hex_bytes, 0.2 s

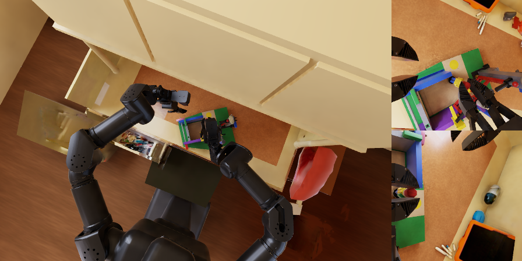R 62 976 164, -13 71 69, 98 -1 20, 15. L -53 942 225, 47 88 -5, -16 3 -99, 23. Camera 1126, 0 99 12, 100 0 0

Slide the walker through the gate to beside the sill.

81283D81D78D7E8881FFF800800800800800800C10
